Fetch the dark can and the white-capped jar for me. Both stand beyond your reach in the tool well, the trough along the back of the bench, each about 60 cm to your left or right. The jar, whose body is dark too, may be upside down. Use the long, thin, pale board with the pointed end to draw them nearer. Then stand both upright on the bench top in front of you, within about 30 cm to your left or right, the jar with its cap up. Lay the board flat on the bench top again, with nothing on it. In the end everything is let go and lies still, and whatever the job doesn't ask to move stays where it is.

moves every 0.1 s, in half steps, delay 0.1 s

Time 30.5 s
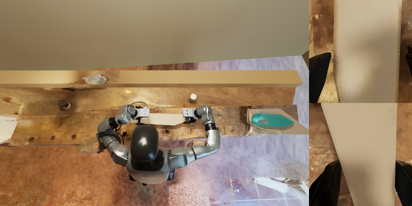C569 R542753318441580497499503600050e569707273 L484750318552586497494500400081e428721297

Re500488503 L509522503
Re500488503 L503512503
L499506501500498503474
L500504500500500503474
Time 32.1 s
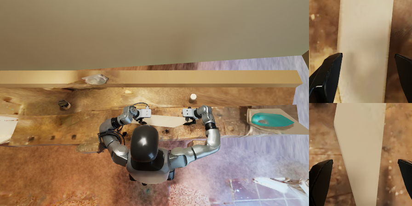C569 R541753318440580497499503600071e569706274 L485753319551586497495499400056e429723297

R518476504500506500510
R534452508503510500510
R533452509501510501506
R522460515503518503500
R515468522503526503500
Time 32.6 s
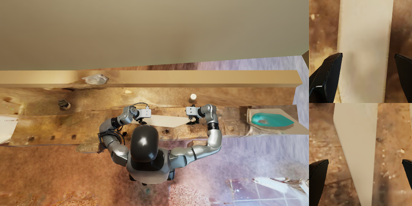C569 R546747320441581500504503600080e569703273 L485753319551586497495499400056e429723297

R511470529503536503500 L482498522511488500500
R504474534504540504500 L463498545521474501500
R504480534503544503500 L445498561528464502500
R502482535503546503500 L441496565528462502500e470496474
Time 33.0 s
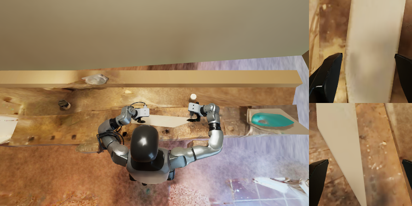C569 R549743325442580514525501597081e569701272 L481753323550586507503506400056e427723295

R501490523503530503500 L459494546520474502500e478492482
R502492521503528503500 L458494538517478502500
R505494524503532503500 L449498539518476504500
R503494520501528501500 L449498537516476504500
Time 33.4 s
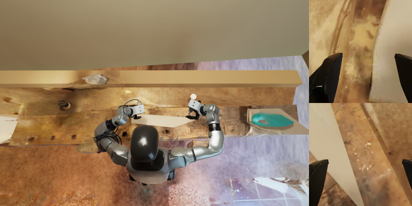C569 R549741330446579529547500588081e569699270 L471753332544585528522520404056e423722292

R506496520503528503500 L446490539520476505500
R509496522504530501500 L437486540521474507500
R509498520504528501500 L434488537519474507500
R509502517501530501500 L433484533517476508500
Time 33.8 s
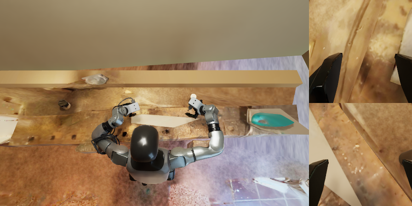C569 R550741333451578538560499580081e569698270 L462752337537583540532529410056e420722288

R510502518503530503500 L426482531519474509500
R510504518501530501500 L423484529517474511500
R513504518501530501500 L424482524517474511500
R512504520501530501500 L419480525519474512500
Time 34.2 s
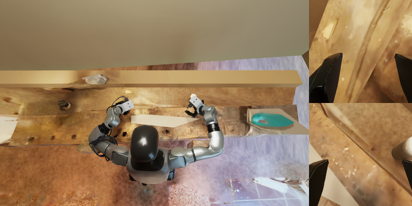C569 R553743336459578547575499566081e569698270 L449750342525581553544540419056e416721283

R509504520504528501500 L414480520517474514500
R510504518504528501500 L414478518517474514500
R510504518504528501500 L411478512516474515500
R510504518503530503500 L408478509516474515500
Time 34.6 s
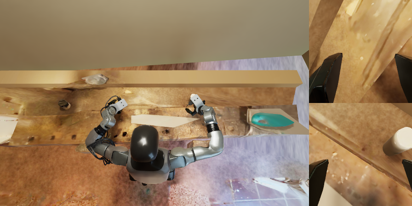C569 R555744339467577555584498554081e569699270 L437748344512578562550549429056e414720279

R506502511501520501500 L437480509512482511500
R506502511501520501500 L438480504512484511500
R509504514501522501500 L426482499509482514500
R508504518503526503500 L408478495510476518500
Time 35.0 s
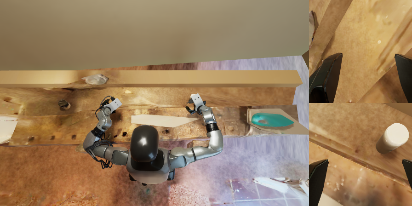C569 R556745341475577559591498541081e569700271 L426746344501575566554555437056e412719275

R507502513501520501500 L434478500510482512500
R510500515503522500500 L435478496510482512500
R512500517503524500500 L425480492509482517500
R512502520504528501500 L409476485509478520500
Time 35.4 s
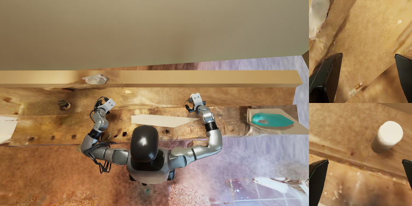C569 R557746344484576563596498527081e569702273 L413744342486572568556562446056e410717270

R510498512504520501500 L435476493510484515500
R509498514504520501500 L435474490509484517500
R513500515504524501500 L427476483508482518500
R513504518503528503500 L412476474505478521500
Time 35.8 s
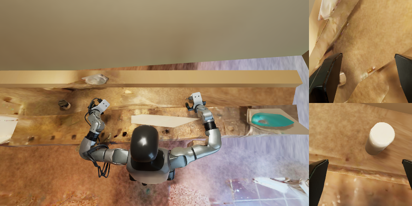C569 R559747346492575565599498514081e568704274 L401743340474568568556568453056e409716266

R509498514503520503500 L436474483506484517500
R509500514501520501500 L437474482505484515500
R512498517503524500500 L431476473502484518500
R510502518504528501500 L416476464501480523500
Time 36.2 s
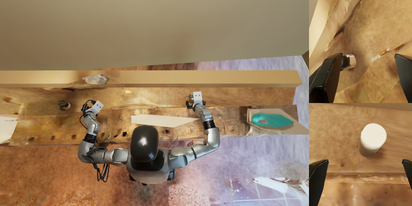C569 R560748348501575566600498501081e567706276 L390740336461565566554574459056e409716263

R510498512504520501500 L439476475503486517500
R510496515504520501500 L440476473502486516500
R512500517504524501500 L436478466499484518500
R510502518504528501500 L421478455496480521500
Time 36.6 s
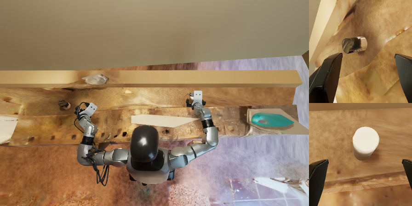C569 R562749350510574566599498487081e566709278 L379737330450561562550578464056e408715259

R509498514504522501500 L443480467498486517500
R506494508503512500500e492522509 L444478463498486517500
R503492506e494520506 L441478458495484517500
R503490506 L427476447492480520500
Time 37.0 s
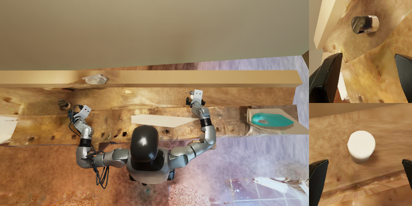C569 R563750352515574565598500478081e565711280 L371735325441557557547582466056e408715257

R510488504 L447478463495486517500
R503494503 L450476460493486516500
R501496501 L448472453492486517500
L435468441489482520500
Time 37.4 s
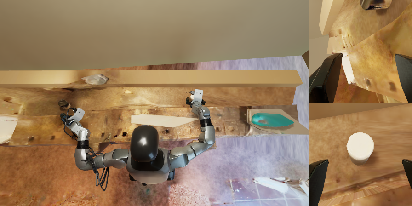C569 R564749352516574566597499477081e565713281 L360732317430554548542584467056e408714254

Re496514502 L454474459492488514500
Re494516503 L457470459489488514500
L452464452488486516500
R506498500 L443456441485484519500
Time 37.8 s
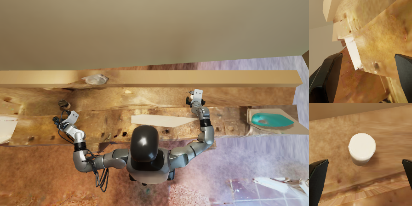C569 R564749352516573566597499477081e564714281 L352728309423551539538585465056e408712252

L461464460489488514500
L464464460488490513500
L461460451483488515500
L453456442482486516500
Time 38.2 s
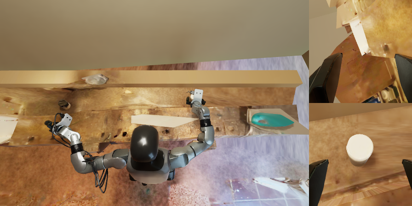C569 R564749352516573566597499477081e564714281 L347723303418548532535586462056e408710251

L466464457486490512500
L472468465488492510500
L475470468489492509500
Re496512502 L477472467489492509500
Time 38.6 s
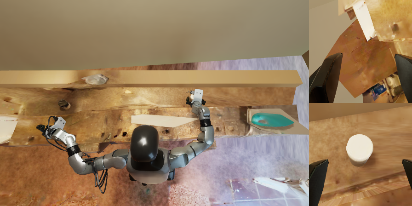C569 R564749352516573566597499477081e564715281 L340717295414545523532584457056e408708249

Re494512503 L481476471490492507500
L484480476489494506500
R503496500 L487484479490494504500
L488486483492496506500
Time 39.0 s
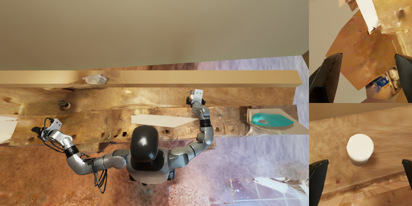C569 R564749352516573566597499477081e564716281 L338714291412543519531583455056e409707249

L488488483492496506500
L490486485492496506500
L488486483492496506500
L491488489493496504500
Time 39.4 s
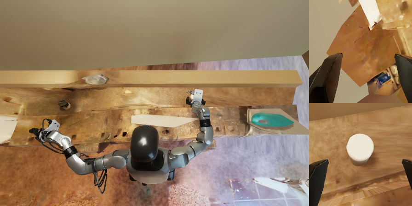C569 R563749352516573566597499477081e563716281 L336713289411542516531583454056e409706249

L494492492494498503500
L497494494
L498498493
L498498493
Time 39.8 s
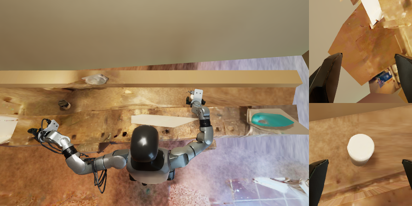C569 R563749352516573566597499477081e563716281 L336712288410542516530583453056e409706250

L498498493
hold
hold
hold
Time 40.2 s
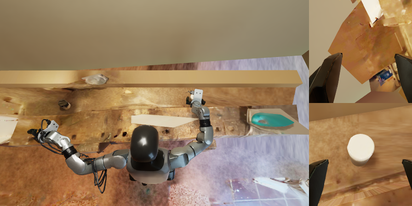C569 R563749352516573566597499477081e563716281 L335712288410541514530582452056e409706249

hold
R491500495499490499500 L510526512504502490526
R481498488496480499500 L522552524508504480526
R477498486494476497500 L529568530511506474515
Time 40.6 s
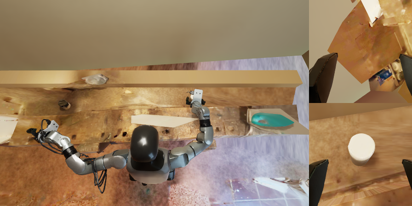C569 R562748352513573567598499482081e564715281 L337714289412544516533582453080e409706250

R476498485494476497500 L535572530511506471500
R474498484494474494500 L539572534509508470500
R476496485496476496500 L540566536508508472500
R476500485494476494500 L543564539508508472500
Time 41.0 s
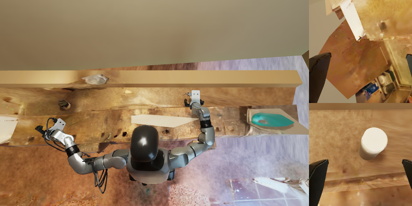C569 R558748349505575565600496497081e565713280 L343726295421556522544579457081e408709250

R474498484494474497500 L548564540509508470500
R478498485493476496500 L546560539508508472500
R478496485494476494500 L550556540506510470500
R476498485494476494500 L558552544506512470500
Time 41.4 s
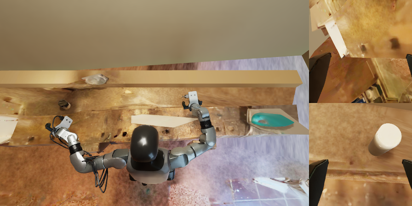C569 R553748347496578563599495512081e566711279 L350735301431567529554573459081e408711252

R478498485496476496500 L559548545506512470500
R476498485494476497500 L563542547505512472500
R478498485494476497500 L566540547505512472500
R478500485494476494500 L568536548505514472500
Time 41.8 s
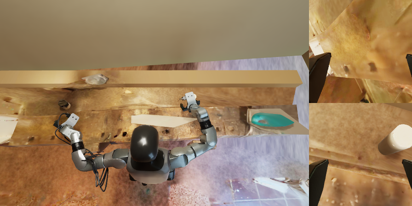C569 R549747344488579560596494527081e566709279 L360742309445576536563565458081e408713254

R480500484494476494500 L570532548505516472500
R477500484494476494500 L573528548504516473500
R480500484494478494500 L576524548504516473500
R480502484494478497500 L579520545501516473500
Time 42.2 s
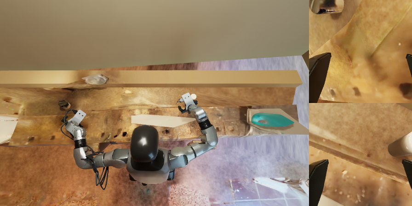C569 R544747341482582555591492541081e566707279 L371746317461582542569557454081e408714257

R480502484494478497500 L582516542501518473500
R480500484496476496500 L583514543501518473500
R487500490497484497500 L559510528501512482500
R488500489497484497500 L559508525500514483500
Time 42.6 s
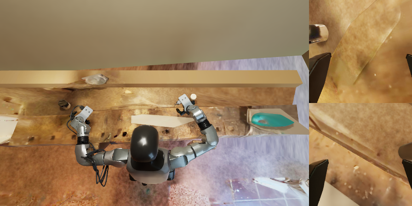C569 R541747338476584550584492553081e566706279 L384748324477585546572547449081e408714261

R484502488497482497500 L567506528500516483500
R480500486496478496500 L583504538501520479500
R487500490497486497500 L559504523498514484500
R487502490497486497500 L560506518498514484500
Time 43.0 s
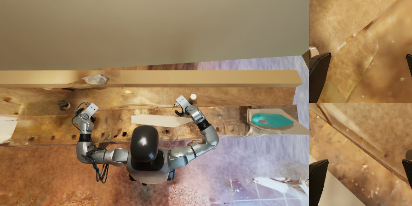C569 R538747336472585545578493562081e566705279 L393749329487587548572542444081e408713264

R486504486496482496500 L568504524500516483500
R481504485496478496500 L586500532501520479500
R480502484496478496500 L587504525497522480500
R480504484496476496500 L590506519495522482500
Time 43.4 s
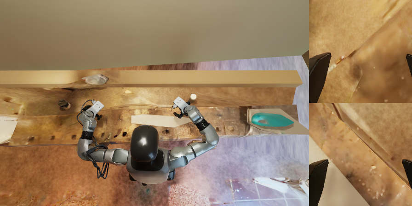C569 R534747333468586539569493572081e566704279 L406748334502587549569534437081e409714268

R480504484494476494500 L590506516495522482500
R481506482494476494500 L591506515494524480500
R480506481494478494500 L591506509492524482500
R480508481494478497500 L589506508494524483500
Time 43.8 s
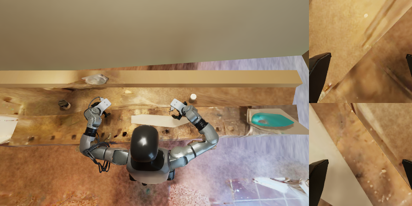C569 R530748330465588531558494581081e566703280 L421748338518587547564526427081e410715273

R478506482494476497500 L591506504493526485500
R477508481494476497500 L592504502494528486500
R478508482496476496500 L589502499494528486500
R477508481496476496500 L590504495494528486500
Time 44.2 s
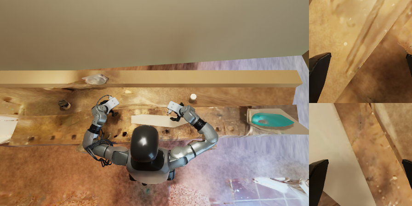C569 R526749327463590524547495588081e565702281 L434749339530586541556520419081e412717278

R477508481496474496500 L592500491494530489500
R477508481494476497500 L587498489494530489500
R477508481493476496500 L586498485494530492500
R475508479493474496500 L587500481493532493500
